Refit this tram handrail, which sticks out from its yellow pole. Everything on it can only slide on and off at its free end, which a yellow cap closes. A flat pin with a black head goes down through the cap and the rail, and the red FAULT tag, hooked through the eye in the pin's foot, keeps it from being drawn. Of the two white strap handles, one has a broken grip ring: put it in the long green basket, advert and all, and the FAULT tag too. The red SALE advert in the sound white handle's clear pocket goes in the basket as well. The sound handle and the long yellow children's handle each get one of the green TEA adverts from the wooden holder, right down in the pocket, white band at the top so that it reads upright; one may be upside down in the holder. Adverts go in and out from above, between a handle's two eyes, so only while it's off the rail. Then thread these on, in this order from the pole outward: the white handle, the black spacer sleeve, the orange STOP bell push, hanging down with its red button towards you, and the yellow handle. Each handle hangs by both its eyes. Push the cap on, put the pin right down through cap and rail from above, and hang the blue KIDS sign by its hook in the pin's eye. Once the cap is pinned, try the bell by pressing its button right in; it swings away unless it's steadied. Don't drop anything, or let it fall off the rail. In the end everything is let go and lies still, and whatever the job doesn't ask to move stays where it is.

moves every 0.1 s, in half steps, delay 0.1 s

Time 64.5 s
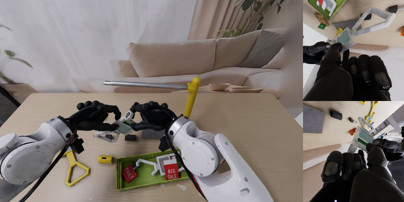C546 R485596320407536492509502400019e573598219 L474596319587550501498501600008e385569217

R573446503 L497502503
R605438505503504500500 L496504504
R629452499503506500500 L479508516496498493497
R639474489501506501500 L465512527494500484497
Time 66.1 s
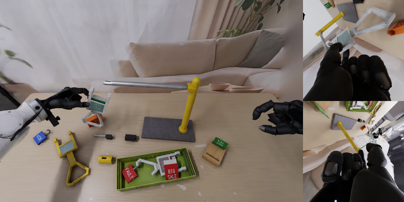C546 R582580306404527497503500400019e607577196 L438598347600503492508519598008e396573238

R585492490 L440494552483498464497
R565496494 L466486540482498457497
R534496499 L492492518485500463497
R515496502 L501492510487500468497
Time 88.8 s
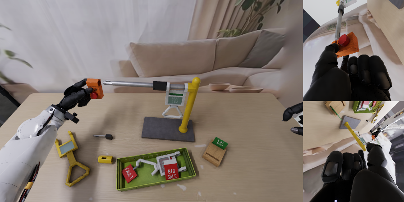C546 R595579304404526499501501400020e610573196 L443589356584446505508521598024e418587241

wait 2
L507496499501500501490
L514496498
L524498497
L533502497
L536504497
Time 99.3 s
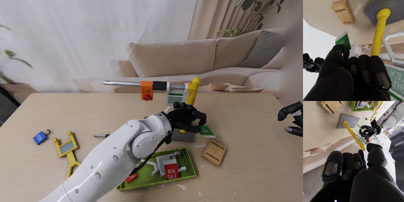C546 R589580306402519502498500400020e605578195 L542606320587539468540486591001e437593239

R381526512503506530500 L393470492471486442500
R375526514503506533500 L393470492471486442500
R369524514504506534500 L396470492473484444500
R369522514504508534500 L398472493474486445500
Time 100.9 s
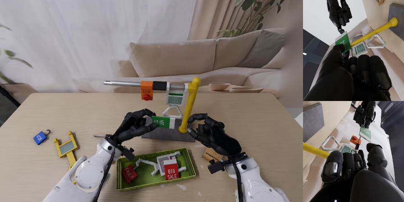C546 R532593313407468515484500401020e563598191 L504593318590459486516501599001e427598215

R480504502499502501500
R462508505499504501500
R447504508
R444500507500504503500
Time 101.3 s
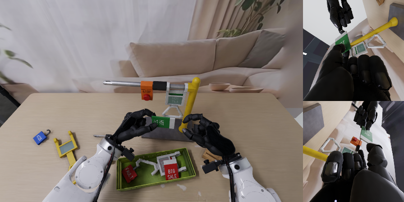C546 R526595314407468517482499402020e559598191 L504593318590459486516501599001e427598215

R451492509
R459488505
R480488505499500501479
R493494501499500501479
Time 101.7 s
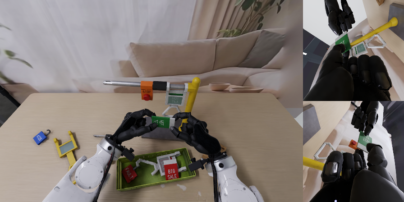C546 R518593315408467519480498402005e554599191 L504593318590459486516501599001e427598215

hold
hold
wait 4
L500500500500500500526
L500500500500500500526
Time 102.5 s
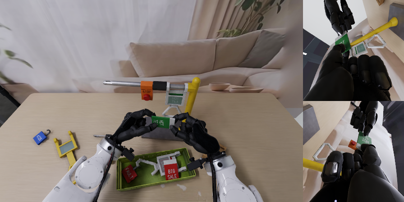C546 R518593315408467519480498402001e554599191 L504593318590459486516501599007e427598215

L499500501500500500516
L496502501
L477510505
L459518505
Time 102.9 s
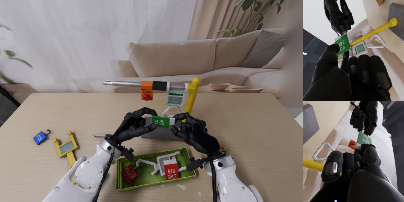C546 R518593315408467519480498402001e554599191 L503594318590458486516501599022e425597215

L429534508506502513500
L409544507514508525500
L396548505524512541500
L397546500530514551500
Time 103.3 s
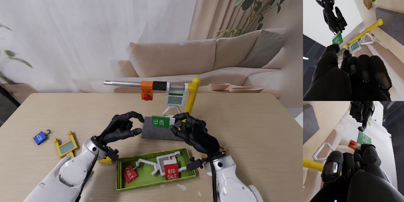C546 R518593315408467519480498402001e554599191 L487602317594475477522495597022e417594218

L398544498533516554505
L398542498533516554505
L398542498533516554505
L398540498533516551500
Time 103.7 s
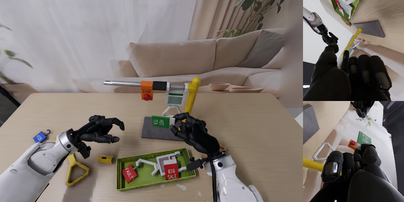C546 R518593315408467519480498402001e554598191 L468613315591519464539484591027e404586223

L400540500533516551500e421426532
L401542496533516554500
L403546489531518555505
L407542490530518551505e457446507
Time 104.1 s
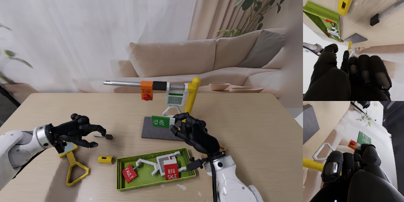C546 R518593315408467519480498402001e554598191 L447622314572560464556481581030e392574227

L405542494532518552505
L404544496533516554500
L408540494532516550500
L414538492530516548500e465448489
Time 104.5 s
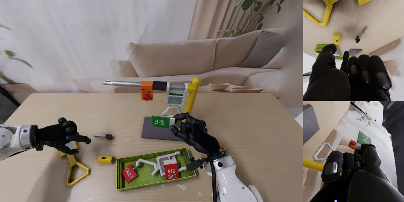C546 R518593315408467519480498402001e554598191 L428631312539588474571489569033e385565226

L427532494526514544500e471454489
L438530492521514538500
L461520495517510525500
L471516494513506518500
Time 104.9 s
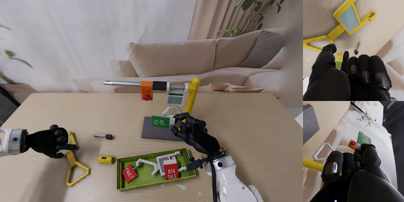C546 R518593315408467519480498402001e554598191 L414637312512598487578499562033e381559224

L487510495505504509500
L499504499
hold
hold
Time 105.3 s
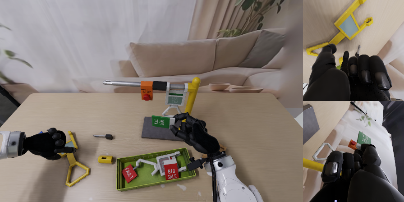C546 R518593315408467519480498402001e554598191 L412638311508599489579500561034e380558224

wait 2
L497518503
L495534507
L494546508
L494546511
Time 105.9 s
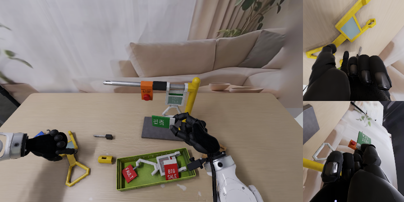C546 R518593315408467519480498402001e554598191 L412644312508599488580501560034e382561226

L494538508
L498530507
L501526504
L501528501
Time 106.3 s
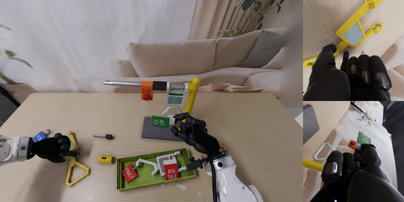C546 R518593315408467519480498402001e554598191 L411651312508599488580501560034e385564228

L501516501503500500482
L500504503503500500482
L501498501501500499474
L501498499500500500483
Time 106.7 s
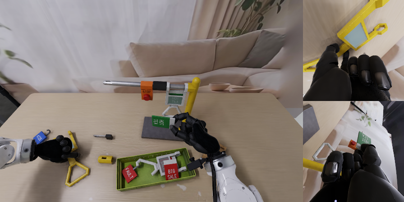C546 R518593315408467519480498402001e554598191 L412653312508599489580500560022e386566229

L500500500501500501483
L501500501501500501483
hold
hold
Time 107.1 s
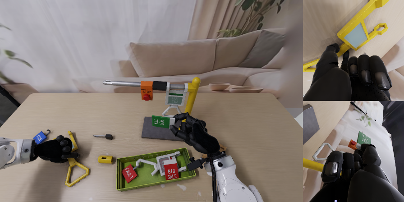C546 R518593315408467519480498402001e554598191 L411653312508599489580501560022e386565228

hold
L501476501
L500456500
L517426504504504502490
L534412504508506506490
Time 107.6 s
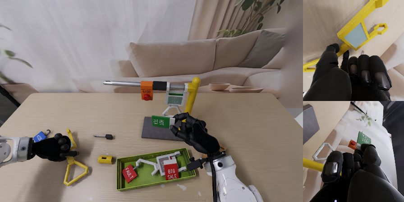C546 R518593315408467519480498402001e554598191 L412646312507599489580501560022e383561226

L570404509519512512490
L597408509525516518490
L613412511534522526490
L608416512542526532490
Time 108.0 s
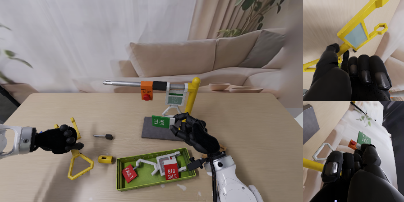C546 R518593315408467519480498402001e554599191 L428629314492600506585504553022e378555221

R490484504501496489500 L593432507547530533490
R480470508501490477500 L580446505548530535490
R463438512505482458500 L565464500548530538490
R450420516505478444500 L561470499548530538490
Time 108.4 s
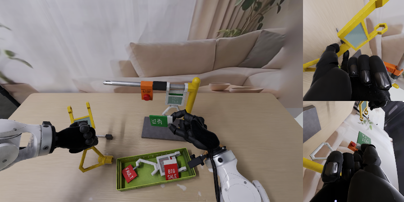C546 R514590317402483514486499401001e558599196 L442618317471586542592513538022e377553220

R435402518507476437500 L554478497547530536490
R427402518507474434500 L551482497547530536490
R417404516509472435500 L547484495547530536490
R410410514507472437500 L547486495547530536490
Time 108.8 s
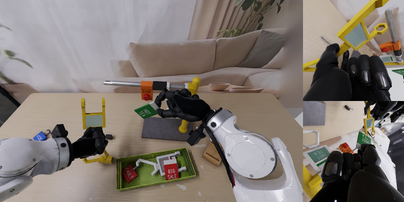C546 R501575321404529496504502400001e566598218 L450613317462555575592529526022e378555220

R415424510505476444500 L543488496544528536490
R422436509506480451500 L541490498541526533490
R442460507504484463500 L531490499533520524490
R455470504504488475500 L523494498523514517490
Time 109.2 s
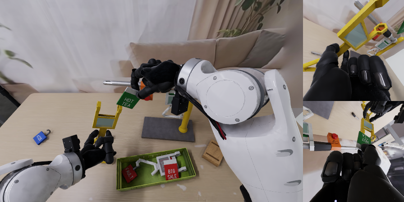C546 R486563323421560485519501402001e568590245 L458611317468521592588544520022e379557222

R477486505502496487500 L511498501511506509490e499484525
R490492501 L504498502504502504490
L498498504
L497500503
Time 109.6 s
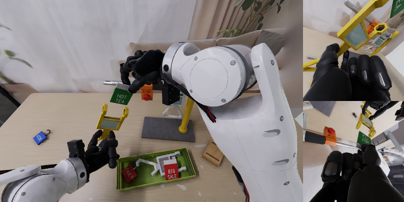C546 R484561323425564484521500402001e566586252 L460611317470516594587546520022e379556224

L497500503
L497498503
hold
hold
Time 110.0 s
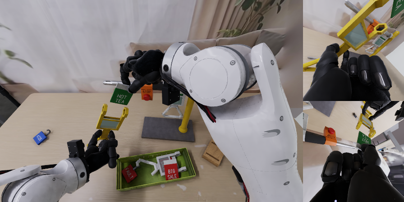C546 R484561323425564484521500402001e566586252 L459610317470515594586546520021e379556224

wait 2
R496506498500496500500
R492514494
R485530495
R479542495
R472556493
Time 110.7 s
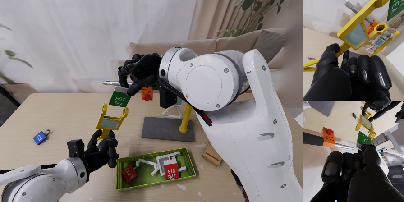C546 R481566322425564483522501402001e566588249 L459610317470515594586546520021e379556224

R468566491
R472562490
R476550492
R479548495
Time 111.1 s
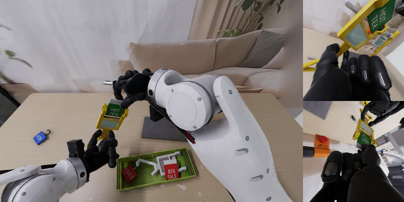C546 R476576321425564483522501402001e564591245 L459610317470515594586546520021e379556224

R475552493
R478550493
R478544493
R489526497
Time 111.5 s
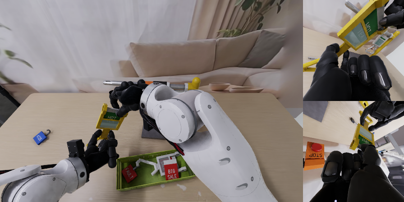C546 R471585321425564483522501403001e563593242 L459610317470515594586546520021e379556224

R494512497
R500504500
hold
hold
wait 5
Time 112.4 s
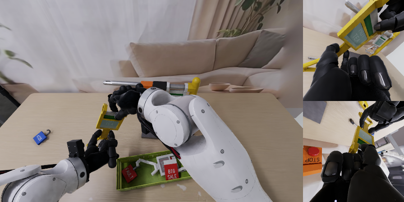C546 R471586320425564483523500403001e563593241 L459611317470515594586546520021e379556224

R500498500500498500522
R501498499500498500522
R503496500501500499514
R503494500 Le497484514
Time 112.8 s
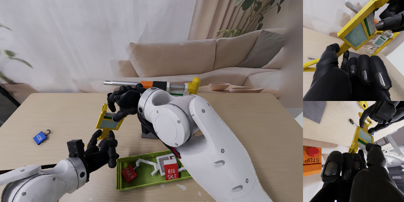C546 R471586320425564483523500403019e563593241 L459611317470515594586546520021e379555225

R510474502 Le496480517
R520458504
R535432517501504504500
R544420527500508506500
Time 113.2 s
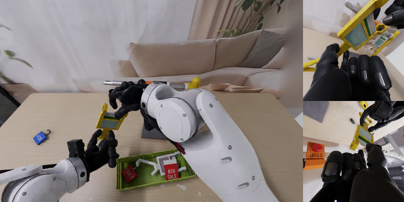C546 R475580321425564482522499403019e564592243 L459610317470515594586546520021e379553226

R548430559501522513514 L481502515499504493490
R547446581501534518514 L463504528496508487490e487462504
R539466581498534518515 L421510559495510480490e485456498
R534472572499530517509 L400510578494514473490
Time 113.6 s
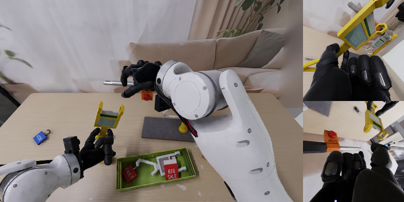C546 R484569335417556498503500400036e563590246 L455611322479521596592536512021e378550227

R524478553499522511509 L386514601494516467490
R517484539500516508505 L393510614493518463490
R508490520500508506500 L433506613494514467490
R501496507 L468502608497512470490
